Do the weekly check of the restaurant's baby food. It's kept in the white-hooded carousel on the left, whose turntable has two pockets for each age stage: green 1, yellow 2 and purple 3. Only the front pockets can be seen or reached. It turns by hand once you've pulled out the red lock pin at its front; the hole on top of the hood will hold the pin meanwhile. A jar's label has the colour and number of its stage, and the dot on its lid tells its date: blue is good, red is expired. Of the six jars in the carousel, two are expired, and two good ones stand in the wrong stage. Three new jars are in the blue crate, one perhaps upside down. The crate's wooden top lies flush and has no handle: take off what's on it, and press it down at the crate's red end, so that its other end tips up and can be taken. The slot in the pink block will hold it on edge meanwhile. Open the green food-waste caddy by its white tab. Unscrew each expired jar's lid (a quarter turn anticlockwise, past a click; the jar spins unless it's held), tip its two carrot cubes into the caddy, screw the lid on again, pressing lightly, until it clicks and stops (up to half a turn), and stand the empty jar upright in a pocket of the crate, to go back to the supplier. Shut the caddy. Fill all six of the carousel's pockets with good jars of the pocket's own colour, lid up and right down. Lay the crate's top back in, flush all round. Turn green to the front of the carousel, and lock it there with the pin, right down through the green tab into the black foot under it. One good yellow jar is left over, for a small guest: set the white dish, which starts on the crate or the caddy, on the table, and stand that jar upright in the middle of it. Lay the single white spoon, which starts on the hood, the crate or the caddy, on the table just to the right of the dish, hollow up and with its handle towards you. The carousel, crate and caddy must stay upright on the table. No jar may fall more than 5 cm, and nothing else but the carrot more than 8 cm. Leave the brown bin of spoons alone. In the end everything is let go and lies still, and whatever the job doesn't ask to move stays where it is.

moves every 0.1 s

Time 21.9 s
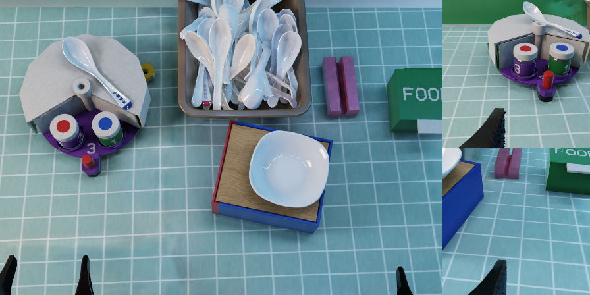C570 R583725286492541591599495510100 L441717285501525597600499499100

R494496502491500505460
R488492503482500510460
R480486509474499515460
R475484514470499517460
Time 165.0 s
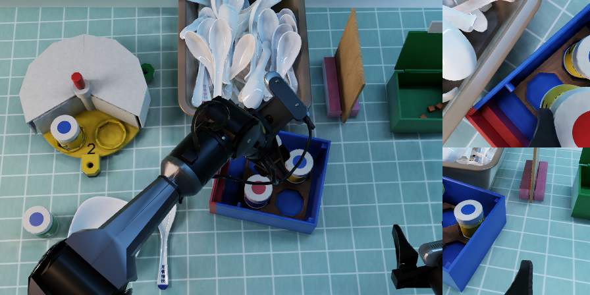C570 R575712299483550585598499520069 L521724331529593523559501419046

R500492501 L500502505499494498490
R500493501 L500502504499495498490
R500493501 L501502503
R500493501 L500502502
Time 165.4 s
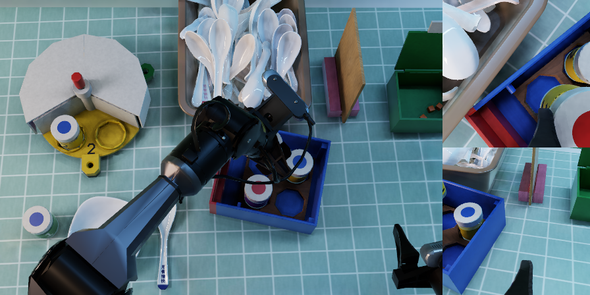C570 R575711299483549585598499520069 L522724332530592523562500422046

R500495501 L500502501
R499498501
hold
hold
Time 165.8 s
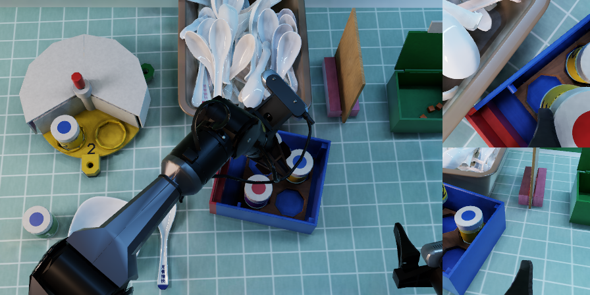C570 R575710300483548586598499520069 L521725332530593523563499422046

hold
L500512501
L500524503500501501490
L500535502
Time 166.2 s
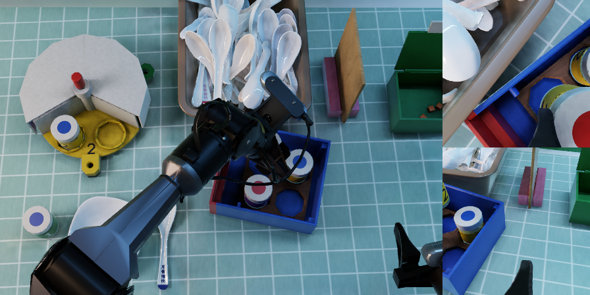C570 R575710300483548586598499520069 L522729333530592524563499423046

L500541501
L501536500
L501530500
L501522500
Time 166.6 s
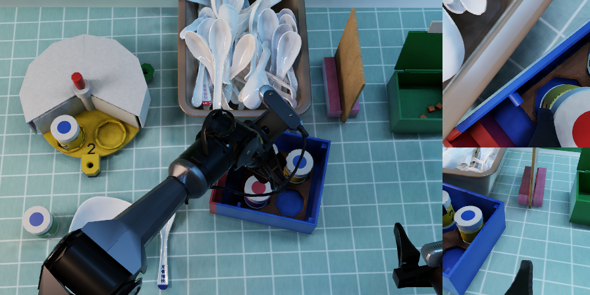C570 R575710300483548586598499520069 L521740333529593523563500422046

L501518500
L500512499
L500506499
L500503499
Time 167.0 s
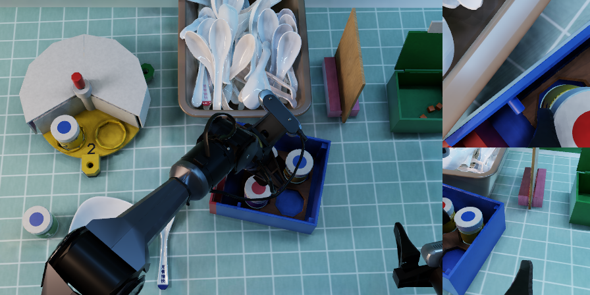C570 R575710300483548586598499520069 L522744333529593524563500422046

L500502499
L500502498
L500502498
L500502498
L499501498
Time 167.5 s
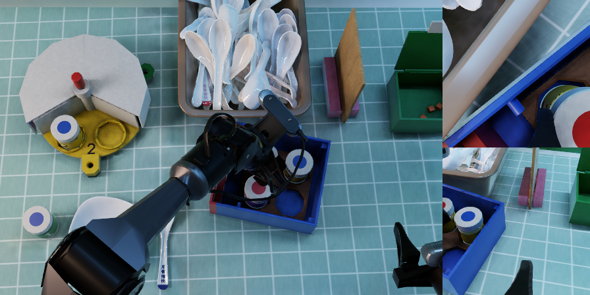C570 R575710300483548586598499520069 L522744333530593524563500422046

L499501499
hold
hold
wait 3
L499501499500500500514
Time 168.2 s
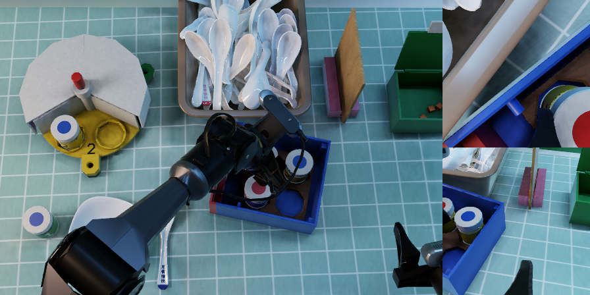C570 R575710300483548586598499520069 L522744333530593524562500422047

L499501499500500500506
hold
L501498501
L501497502
